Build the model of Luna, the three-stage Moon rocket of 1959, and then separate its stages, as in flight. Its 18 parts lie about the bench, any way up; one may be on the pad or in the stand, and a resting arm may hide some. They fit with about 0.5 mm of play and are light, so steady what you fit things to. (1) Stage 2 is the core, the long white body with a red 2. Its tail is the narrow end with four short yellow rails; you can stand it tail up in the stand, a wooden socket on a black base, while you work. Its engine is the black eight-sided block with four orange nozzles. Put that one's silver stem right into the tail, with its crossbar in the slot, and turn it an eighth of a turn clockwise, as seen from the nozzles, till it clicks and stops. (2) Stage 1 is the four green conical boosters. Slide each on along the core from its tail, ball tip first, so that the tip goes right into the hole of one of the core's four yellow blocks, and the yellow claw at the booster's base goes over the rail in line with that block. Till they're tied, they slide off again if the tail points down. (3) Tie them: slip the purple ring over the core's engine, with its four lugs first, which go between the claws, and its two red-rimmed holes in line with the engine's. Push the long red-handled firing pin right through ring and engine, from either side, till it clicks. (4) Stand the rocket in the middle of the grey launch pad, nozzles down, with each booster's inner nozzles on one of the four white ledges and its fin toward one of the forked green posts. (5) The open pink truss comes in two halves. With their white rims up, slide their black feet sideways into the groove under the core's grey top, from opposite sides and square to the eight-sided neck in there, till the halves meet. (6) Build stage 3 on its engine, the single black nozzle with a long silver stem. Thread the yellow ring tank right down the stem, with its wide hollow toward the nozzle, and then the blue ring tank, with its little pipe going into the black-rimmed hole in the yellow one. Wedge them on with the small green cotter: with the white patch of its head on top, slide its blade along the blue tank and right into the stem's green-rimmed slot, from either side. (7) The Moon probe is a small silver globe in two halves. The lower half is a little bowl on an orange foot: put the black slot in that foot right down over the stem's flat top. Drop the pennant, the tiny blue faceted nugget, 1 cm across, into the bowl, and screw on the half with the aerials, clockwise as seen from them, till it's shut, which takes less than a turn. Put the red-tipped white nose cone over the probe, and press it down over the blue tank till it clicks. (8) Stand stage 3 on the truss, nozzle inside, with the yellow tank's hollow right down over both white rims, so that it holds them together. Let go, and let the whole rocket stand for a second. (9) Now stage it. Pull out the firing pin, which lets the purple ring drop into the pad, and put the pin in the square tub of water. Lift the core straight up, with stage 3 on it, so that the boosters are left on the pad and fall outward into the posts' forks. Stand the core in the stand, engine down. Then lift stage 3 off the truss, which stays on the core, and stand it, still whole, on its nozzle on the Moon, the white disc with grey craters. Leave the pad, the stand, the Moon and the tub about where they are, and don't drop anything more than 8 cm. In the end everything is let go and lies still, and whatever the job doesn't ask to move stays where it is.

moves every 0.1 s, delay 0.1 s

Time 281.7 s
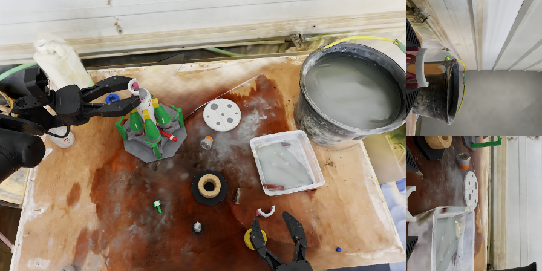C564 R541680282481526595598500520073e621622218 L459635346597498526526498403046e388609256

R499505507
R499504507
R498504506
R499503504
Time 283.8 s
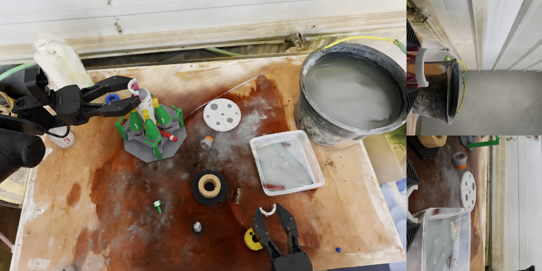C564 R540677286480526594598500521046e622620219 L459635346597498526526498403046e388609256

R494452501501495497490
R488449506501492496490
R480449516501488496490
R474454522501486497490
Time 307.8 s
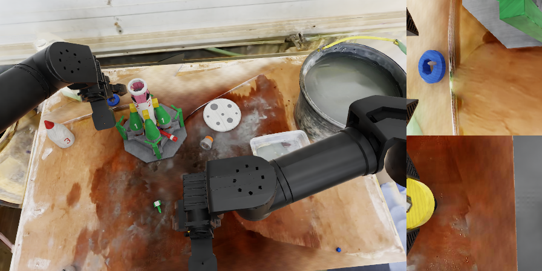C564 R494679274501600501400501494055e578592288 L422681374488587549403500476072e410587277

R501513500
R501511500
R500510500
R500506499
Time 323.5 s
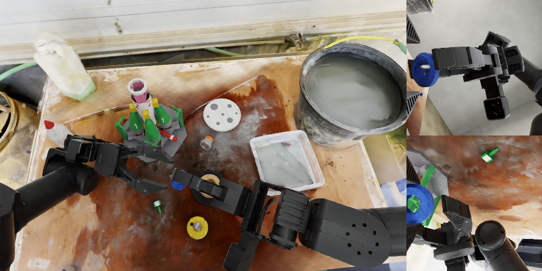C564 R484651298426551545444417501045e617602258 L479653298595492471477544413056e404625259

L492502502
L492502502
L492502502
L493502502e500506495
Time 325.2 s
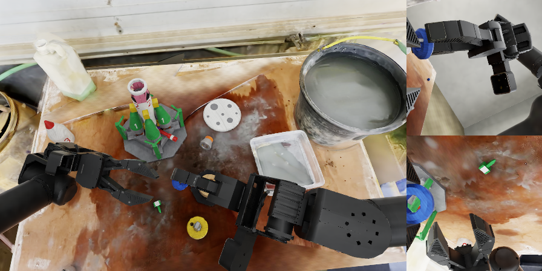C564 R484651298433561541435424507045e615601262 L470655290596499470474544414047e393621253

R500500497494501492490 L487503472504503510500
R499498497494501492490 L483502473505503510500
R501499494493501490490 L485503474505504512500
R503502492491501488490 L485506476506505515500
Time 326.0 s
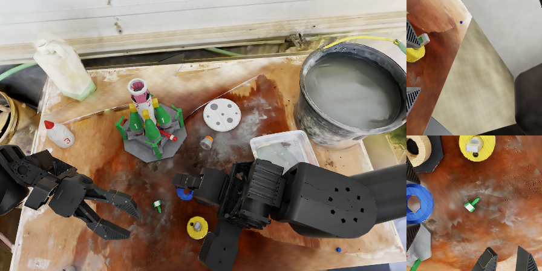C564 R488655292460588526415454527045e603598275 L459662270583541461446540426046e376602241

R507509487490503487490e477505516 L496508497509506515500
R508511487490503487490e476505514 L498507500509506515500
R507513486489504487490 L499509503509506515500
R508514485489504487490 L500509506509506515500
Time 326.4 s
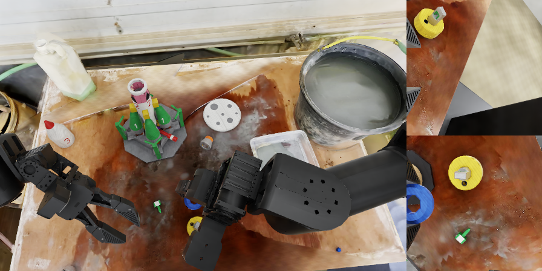C564 R493660287480597514410476536045e593599281 L457667268567563461431532435046e374597240

R509515485490504487490 L502510509508507516500
R510516485490504487490 L505509512509507516500
R505510491494502493490e486488509 L507510517509507515500
R500503498e495483506 L508511519509507515500
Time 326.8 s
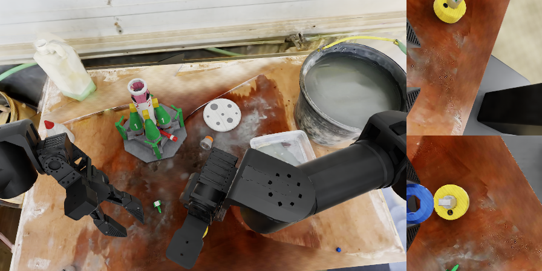C564 R497666281499600501410498543045e585599285 L456673272545581464419521445046e376594245

R501499503 L511512525509507515500
L513509527508507514500
L509506521506504509500
Re498490503 L507504517504503506500
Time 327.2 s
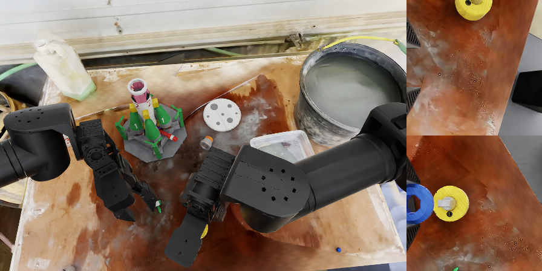C564 R498666281499600501410499543045e584595286 L460677282524592470411508455046e383592256

Re497488503 L506504517503502505500
R500498501 L508503516503502504500
R500500499 L505502514503501504500
L505501512503501503500
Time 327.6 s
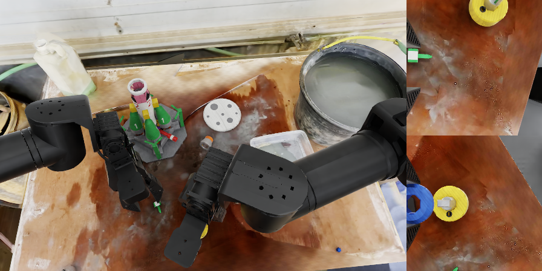C564 R497666281500600501410499543045e583593287 L462679288517595473410504458046e389592262

L504501510502501502500
Re498490502 L503501508502501502500
Re498490502 L503501508502501502500
L504501507501501502500
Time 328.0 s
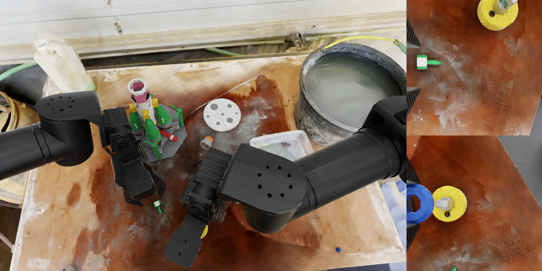C564 R497666281499600500410499543045e583591287 L463680291513596475409502459046e392592265

L503501508501501502500
L502500506
L501500503
hold
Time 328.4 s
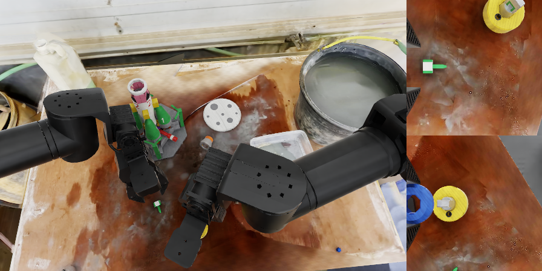C564 R497666281499600501410499543045e583590287 L464681293511596476408500460046e394592266

hold
hold
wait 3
R496502493
R493504488501500501490
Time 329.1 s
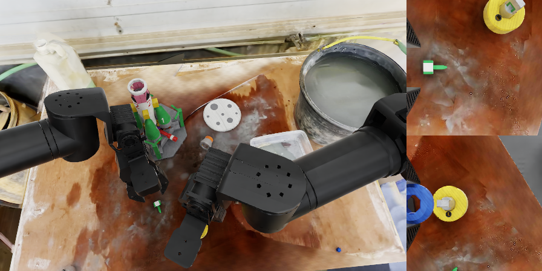C564 R497666280499600501410499544045e583590287 L464681293511596476408500460046e394592266

R493505486
R497504490
R497502493
R497502494
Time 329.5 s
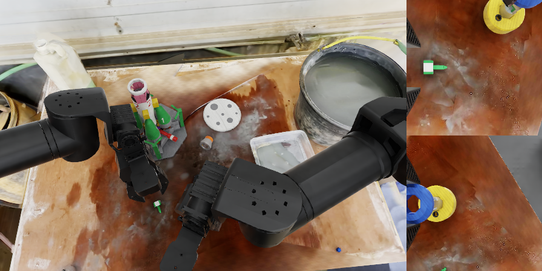C564 R495667276499600501410498543045e580591288 L464680293511596476408500460046e394592266

R497504496
R499505499
R500506500
R500508501
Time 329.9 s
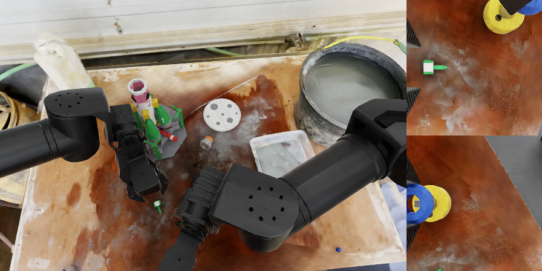C564 R495669275498600501410498543045e578592288 L464680293511596476408500460046e394592266

R500509501
R500506500
R500503500
hold
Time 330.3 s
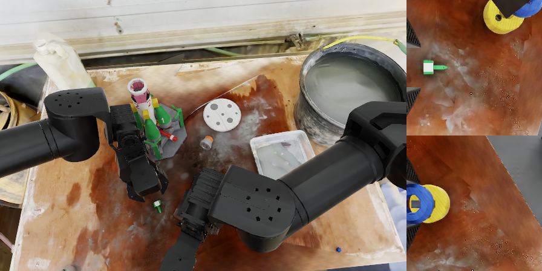C564 R495671275499600501410498543045e578593288 L464680293511596476408500460046e394592266

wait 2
R500506501501501500490
R500510500
R501513499
R500513500
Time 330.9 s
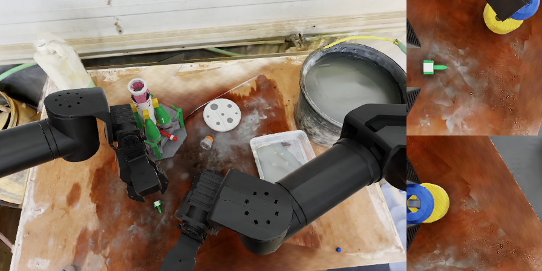C564 R494674275498600502410498544045e578594288 L464680293511596476408500460046e394592266

R500512500
R500510500500500501490
R500508500
R502508500
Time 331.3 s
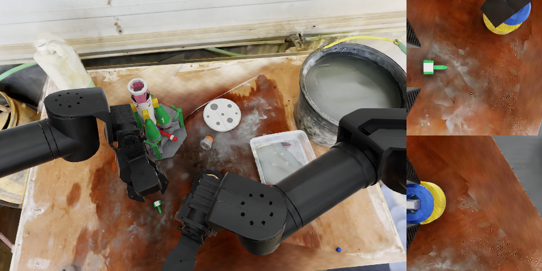C564 R494678275498600502410497544045e578597288 L464680293511596476408500460046e394592266

R501508501
R501508501
R501506501
R501503500
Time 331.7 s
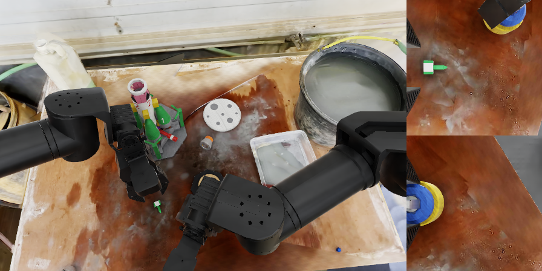C564 R494681275497600502410497544045e578598287 L464680293511596476408500460046e394592266

R501502500
R501502500
R501502500
R501502500
R501502500
R501502500
R501502500
R501502500
R501502500
R501502500
R501502500
R501502500
R500501500
R500501501
R500501501500501500518
R500501501500501500518
R500501500500501500515
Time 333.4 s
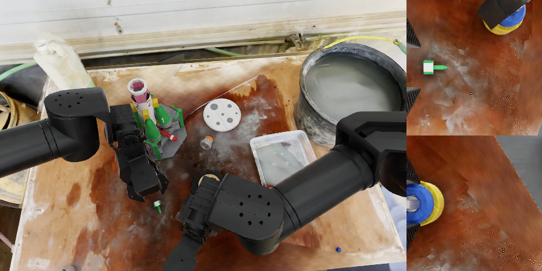C564 R494681275497600503410497544050e578598287 L464680293511596476408500460046e394592266

R500500500500500500507
hold
hold
hold
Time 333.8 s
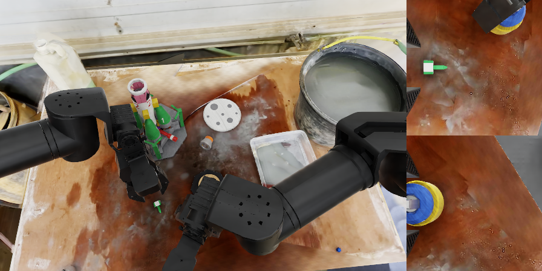C564 R494681275497600502410497544061e578598287 L464680293511596476408500460046e394592267

hold
L501510498
L502519495501500501500
L502515494
R501492500 L502513494
R501486500 L502513497
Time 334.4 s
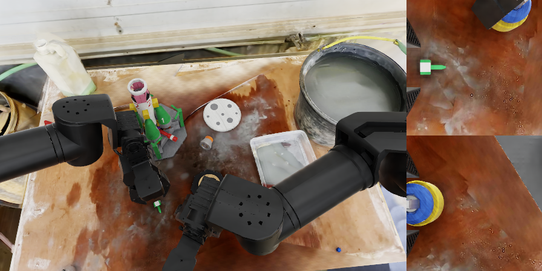C564 R494681275497600502410497544061e578598287 L465685293510597477408500460046e395593267

R500484500 L500515496
R500490500 L500509497
R500492500 L500505497
R501492499 L501503498
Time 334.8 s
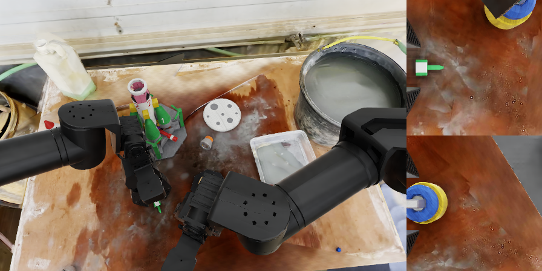C564 R494676275497600503410496544061e578596288 L465689292510597477408500460046e395595267

R500491500 L501503498
R500492500 L500503498
R500492500 L500503499
R501493499 L500503499
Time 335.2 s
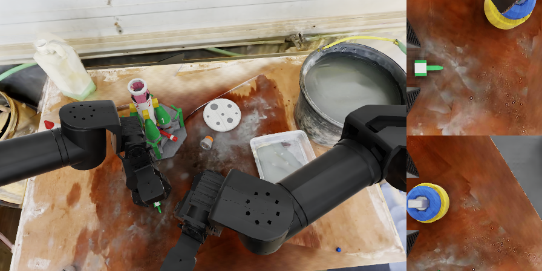C564 R494673275497600503410496544061e578595288 L465689292510597477408500460046e396595267

R501494499 L500502499
R501496499 L500501499499499500460
R500498500 L500501500499499500460
L500500500500500500463
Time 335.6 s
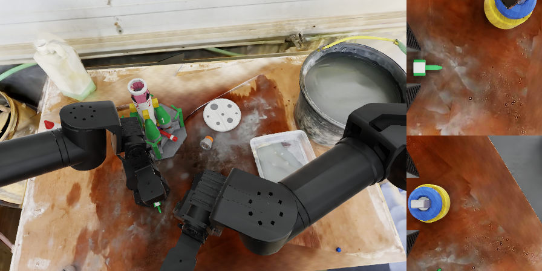C564 R494671275497600503410496544061e578594288 L465690292510597477408500460028e396596267

L500500499500500500482
L500500500500500500483
L500500500500500500483
hold
